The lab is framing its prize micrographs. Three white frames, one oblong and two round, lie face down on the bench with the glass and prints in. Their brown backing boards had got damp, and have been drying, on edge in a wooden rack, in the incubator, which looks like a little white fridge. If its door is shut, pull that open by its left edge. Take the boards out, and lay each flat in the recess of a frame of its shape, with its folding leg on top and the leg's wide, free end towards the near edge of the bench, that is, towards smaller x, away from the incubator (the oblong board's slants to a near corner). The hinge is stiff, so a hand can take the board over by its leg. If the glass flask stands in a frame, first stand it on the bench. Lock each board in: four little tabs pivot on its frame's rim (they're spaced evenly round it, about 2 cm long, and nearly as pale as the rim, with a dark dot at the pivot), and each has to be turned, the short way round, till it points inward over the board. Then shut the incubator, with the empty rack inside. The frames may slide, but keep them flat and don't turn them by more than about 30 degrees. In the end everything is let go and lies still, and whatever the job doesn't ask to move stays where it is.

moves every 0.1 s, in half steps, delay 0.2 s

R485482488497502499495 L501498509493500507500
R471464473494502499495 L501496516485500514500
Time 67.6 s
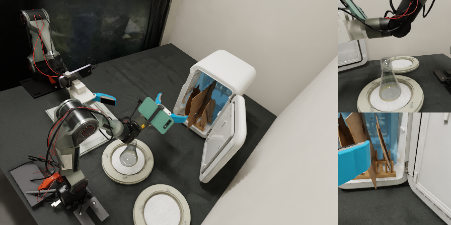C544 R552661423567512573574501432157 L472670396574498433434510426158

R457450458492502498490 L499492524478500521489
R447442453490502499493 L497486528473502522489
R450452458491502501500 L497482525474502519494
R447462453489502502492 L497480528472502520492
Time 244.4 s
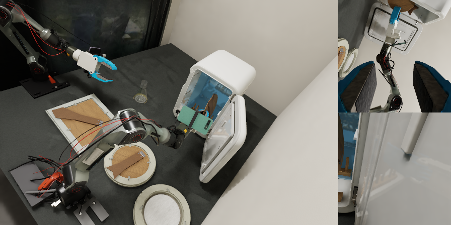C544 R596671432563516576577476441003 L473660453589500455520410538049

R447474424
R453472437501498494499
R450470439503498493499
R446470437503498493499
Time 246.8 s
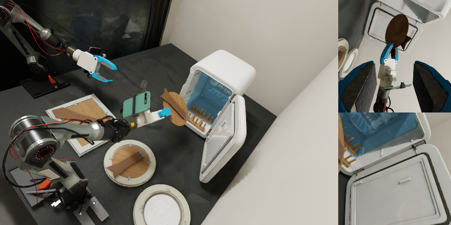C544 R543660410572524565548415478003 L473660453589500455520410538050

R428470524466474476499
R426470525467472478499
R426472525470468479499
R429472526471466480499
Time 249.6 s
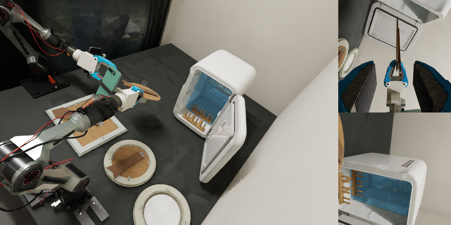C544 R508653422541542581519409537003 L473660453589500455520410538050

R502504499 L528498496
R502504499 L556494495
L577496491
L587500492
L583506490
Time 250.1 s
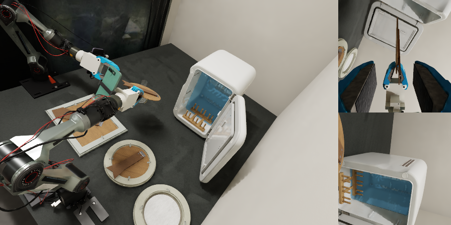C544 R509653422541542581519409537003 L478660452589501454520410538050

L581512486
L578514481
L567510479
L558504480
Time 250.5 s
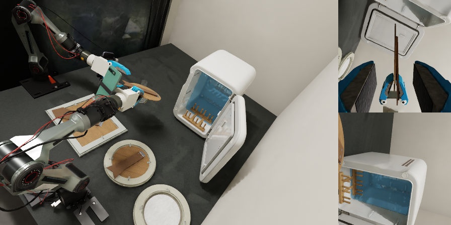C544 R509653422541542581519409537003 L492661450589501454520410539050

L544500484
L535500485
L522502491
L511502495
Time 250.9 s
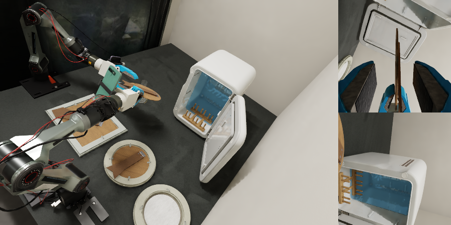C544 R509653422541542581519409537003 L501662447589501454520410538050

L504502500502498499460
L503502501502498499460
L503500501502498499466
L502500499502500499485
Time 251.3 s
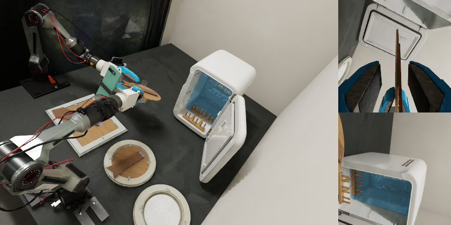C544 R509653422541542581519409537003 L503662446589501455520410538026

hold
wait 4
R500498500500500500539
R500498500500500500539
R500498500500500500527
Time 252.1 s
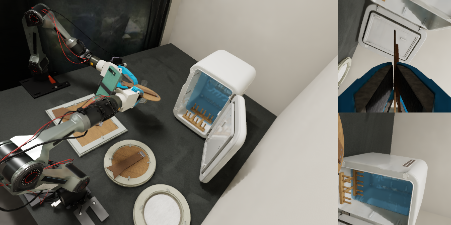C544 R508653422541542581519409537008 L503663446589501455520410538003

R500500500500500500508 L497494499
L497492499
L497492499
L497492499
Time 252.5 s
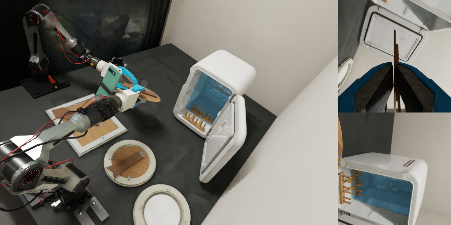C544 R508653422541542581519409537040 L503664446589502455520410537003

R490490485 L497494499
R482482469 L498494501
R471470450 L498494501
R465464437 L498494501
R472472452 L500494500
R472476456494496499500 L500494500
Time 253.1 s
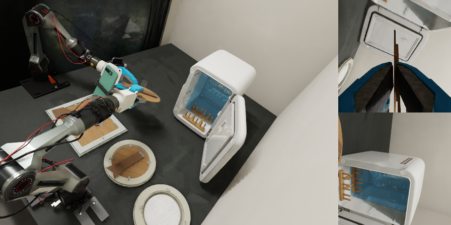C544 R506649417541541581519409537040 L503664446589502455520409537003

R471480457491494496500 L499494498
R470502464480490491506 L499496498507500496499
R472526475471486488506 L500496500515498490499
R481552486463484483508 L500498500528498485499
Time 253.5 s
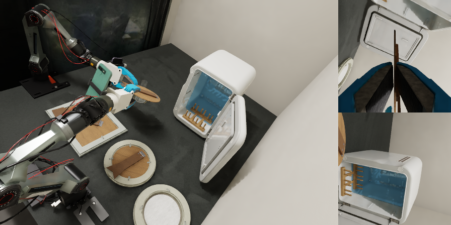C544 R502644410540543581517410539041 L503663446589502455520409537003

R485566491459480481505 L500498500536498482499
R491550496471486488500 L500500500525498487499
R495550496470486486505 L500500500525498487499
R496546498470486483505 L500502500527500487499
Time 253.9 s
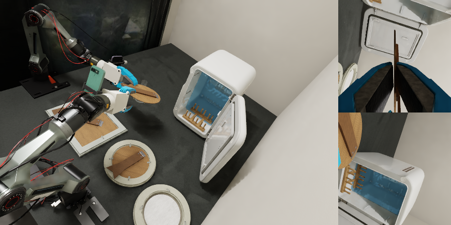C544 R499649407538552577505416554050 L503663446589501455513404524003

R496542498473486484500 L500502500526500488499
R500540496474488486506 L500502500526498488499
R501534497477490486505 L500502500523498488499
R499532498478490488500 L501502502523498488499
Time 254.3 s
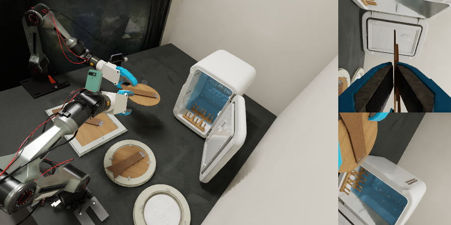C544 R498655407538558572493424565055 L503663445589501455507401510003

R502530496480490487500 L502504503520498490499
R502522496485494491500 L501504502513498494499
R502522496484494489500 L501504502518498491499
R502522496483492487500 L501504502526498488499
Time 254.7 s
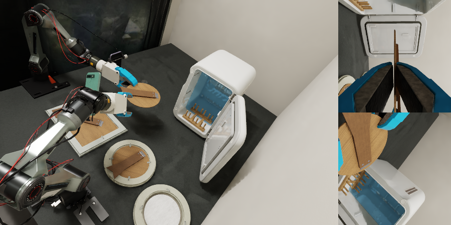C544 R499659407538563568485432572058 L503663445589501455500400498003

R502522496484492489500 L501504502524498489499
R502518496489496493500 L501504502529498486499
R501514497491498496500 L501504502534498483499
R501512497493498497500 L501504502540498482499
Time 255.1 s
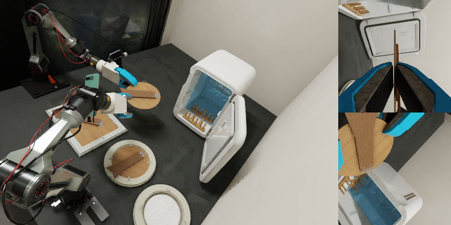C544 R499661407540565565478438575058 L503663446589501455494401486003

R501510497 L501504502542498480499
R500510496 L501504502542498480499
R498510497 L501504502544498479499
R499506498 L501504502544498479499
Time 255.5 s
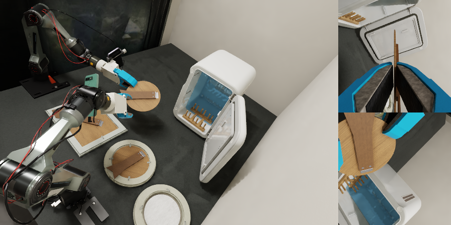C544 R499662407540565564476440576058 L503663446589501455484407466003

R500504500 L503504501544498479499
L503504501539498483499
L501504502535498485499
L501504502522498491499
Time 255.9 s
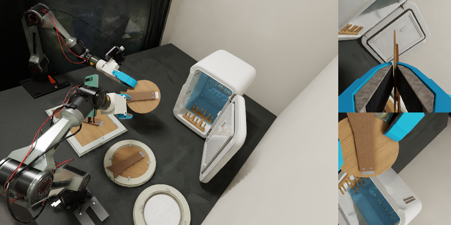C544 R499663407540566563476441577058 L503663446589501455474420446003

L503504501511498495499
L503506501
L503506501
L503506501
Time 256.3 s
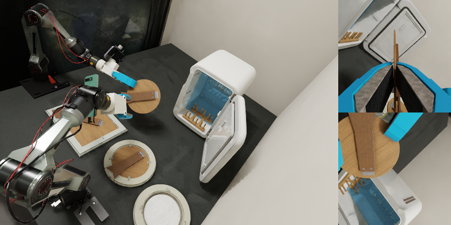C544 R499663407540566563476441577058 L503662446589501455469428437003

L503506501
L502506503
L502506503
L502506503
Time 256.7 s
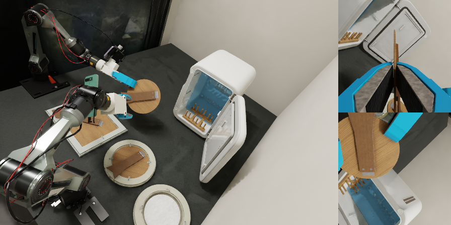C544 R499663407540566563476441577058 L503662446589500455469429437003

L502506503
L501506502
hold
hold
hold
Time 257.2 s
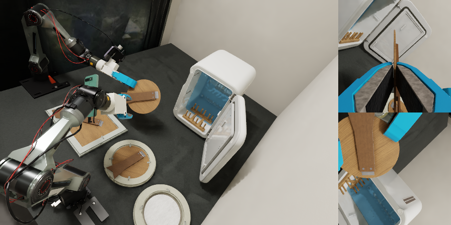C544 R499663407540566563476441577058 L503662446590501456469429437003

hold
R509496518
R521494537
R533486560
R540480574503500498500
R532476562505500497500
R534478566507500496500
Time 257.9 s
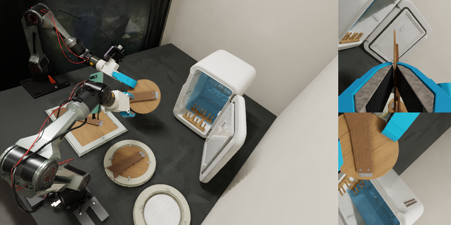C544 R502664411540568561477443579058 L503662446590501456469429437003

R537480566505500497500
R534482557
R529490553
R525496548
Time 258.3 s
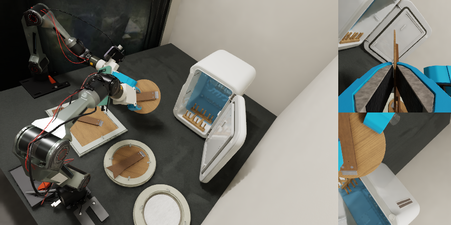C544 R508662422541567561477443579058 L503663446590501456469429437003

R521498541
R517502534
R514502529505500497500
R512502526505500497500
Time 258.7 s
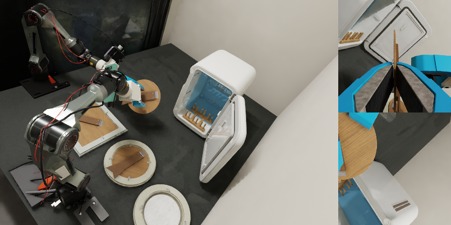C544 R512664429541568561477443579058 L503663446590501456470429437003

R508500521
R506500517
R505502516
R508504516
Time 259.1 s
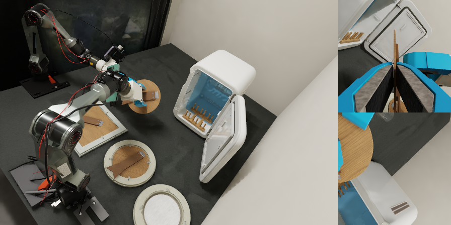C544 R513665432541567562476443578058 L503663446590501456470429437003

R506502513
R505502511
R502502511
R503500508
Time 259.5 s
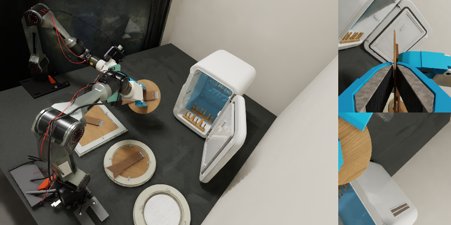C544 R514667434541567562476442578058 L503663446590501456470429437003

R502498506
R502498506
R500498504
R502498503502500499490
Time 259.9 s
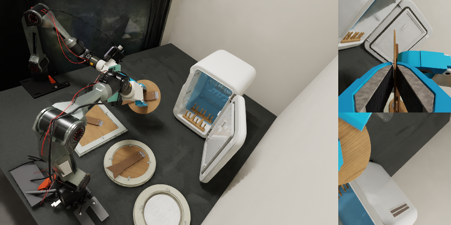C544 R514667434541567562476442578058 L503663446590501456470429437003

R502498503502500499490
R501500502502500499494
hold
L499496498
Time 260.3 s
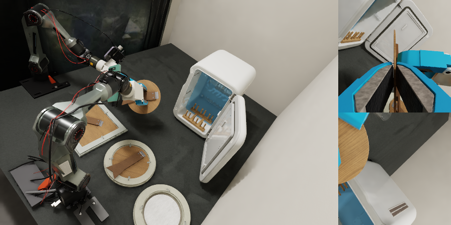C544 R515667435542566563476442577050 L503663446590501456470429437003

L499494498
R499498498500500500472 L499494498
R499498498500500500472 L499494498
R500498500500500500483 L499496498
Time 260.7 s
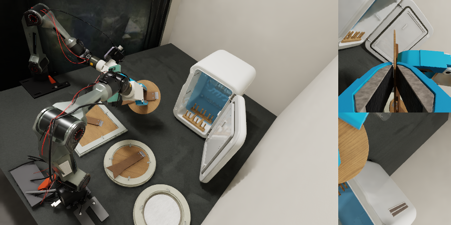C544 R515667435542566563476441577043 L503664446590502456470429437003

R500498500500500500484 L499496498
R500498500500500500484 L499496498
L499496498
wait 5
L500498500500502500539
L500498500500502500539
L500498500502500499528
L502504503501498502508
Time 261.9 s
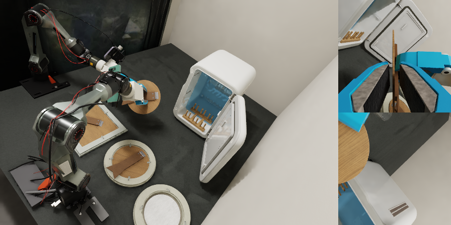C544 R515667435542566563476442578038 L503663445589501455469429437022

L504506507
L504508510
L505506508
L481508519
L459506528
L435508536
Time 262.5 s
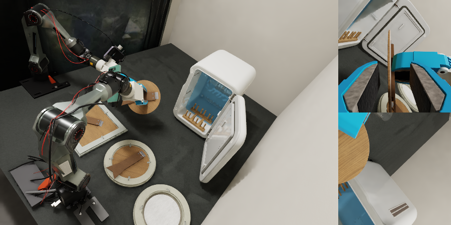C544 R515667435542566562476442578038 L502662445589500455468429437040

L422510533498502504500
L435508520495504503500
R499492487 L445504511485504507500
R495482473496498498490 L449502506476504511500
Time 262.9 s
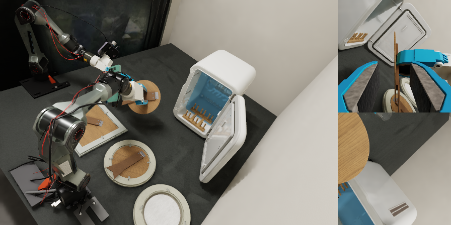C544 R515667435542566563476442578038 L493662452590502457471429436040

R501486445490494492490 L458500501466504517500
R508492424484492486490 L465500496461506520500
R513498438488492489490 L477502493469504515500
R517514433483492487490 L482506495472504515500
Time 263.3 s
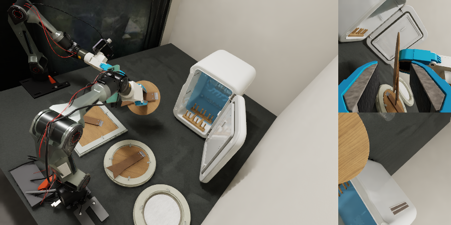C544 R515665430542567561474444579038 L486661454590501457475420446040

R522524427479490485490 L482506495474504514500
R524530418478490483490 L481504496469504515500
R527532412476490484490 L480504494467504516505
R529532411473490484490 L480504494467504516505
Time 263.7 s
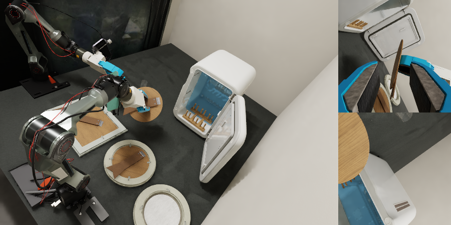C544 R518666420545569557466454582038 L484661454590501456481410460040

R529532411473488484490 L480504494469504518500
R518522439481492488490 L484504494477504512500
R518524439482492490490 L486506492477502512500
R520526431480494491490 L485510495475502513500
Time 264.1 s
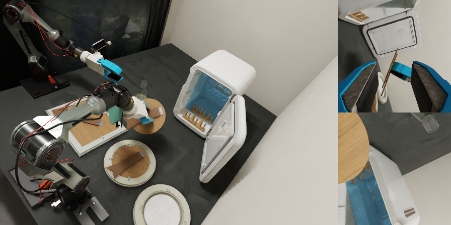C544 R523671407548572551458468585038 L482660454590500456489404476044

R526530417475492490490 L483508496470502516500
R515524438480494494490 L487508499478502514500
R514524437481494496490 L486506497478502514500
R519526429479496497490 L486510497476502515500
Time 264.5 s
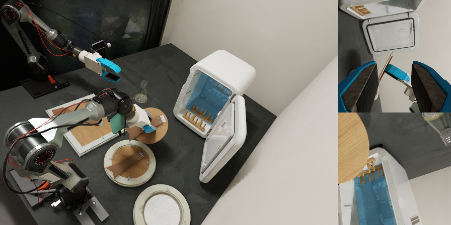C544 R527674397550574545453479586038 L480660454590500455494401489044

R523532417475494494490 L485514498471502518500
R512526440482496497490 L488518500479500516500
R513526438481496500490 L487516499478502514500
R517528430479496501490 L487516499476502515500
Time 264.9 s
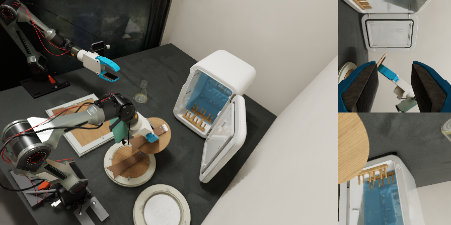C544 R530677388551577538451489587038 L478659453589499455499400500044

R521534418475496502490 L486514500471502518500
R510528441481496503490 L486510497478502514500
R509532440480496506490 L485510495478502514505
R514538429478496509490 L486512497476502515505
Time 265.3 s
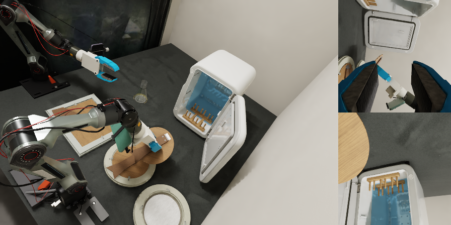C544 R534680377551580531449499586038 L477660454590500456506401513044

R520544416474498512490 L485514498471502518500
R510532441482498509490 L489516498479502516500
R511528443483498511490 L489516498482500513500
R518528434481496512490 L490516499484500512500
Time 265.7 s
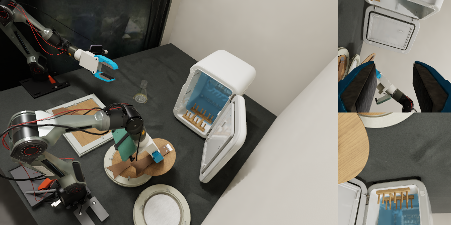C544 R538685365548585522448508585038 L475659454589499455513405527049

R522534420478496514490 L491516501482500513500
R513526442484496512490 L494516502486500511500
R510528441485496514490 L496518500491500508500
R513530435486496516490 L497518499497500507500
